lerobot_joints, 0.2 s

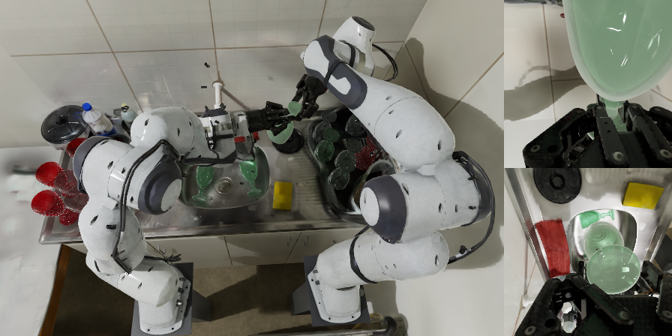R joints 17 -9 -13 -121 22 109 -95, 491 -183 347, -6 38 -92, -100 -1 6, 75. L joints -30 12 1 -127 -119 113 143, 493 -178 322, 14 -99 0, 99 14 -1, 21. Camera -153 5 1174, 46 -3 -89, -5 -100 0
{"right_j1.pos": 16.7, "right_j2.pos": -9.2, "right_j3.pos": -13.0, "right_j4.pos": -120.6, "right_j5.pos": 22.3, "right_j6.pos": 108.7, "right_j7.pos": -95.2, "right_grip.pos": 86, "left_j1.pos": -30.0, "left_j2.pos": 12.4, "left_j3.pos": 1.1, "left_j4.pos": -126.5, "left_j5.pos": -119.4, "left_j6.pos": 112.8, "left_j7.pos": 142.5, "left_grip.pos": 24}

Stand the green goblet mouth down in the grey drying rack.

{"right_j1.pos": 16.7, "right_j2.pos": -9.0, "right_j3.pos": -13.0, "right_j4.pos": -120.5, "right_j5.pos": 22.3, "right_j6.pos": 108.8, "right_j7.pos": -95.3, "right_grip.pos": 38, "left_j1.pos": -30.0, "left_j2.pos": 12.4, "left_j3.pos": 1.1, "left_j4.pos": -126.5, "left_j5.pos": -119.4, "left_j6.pos": 112.8, "left_j7.pos": 142.5, "left_grip.pos": 0}
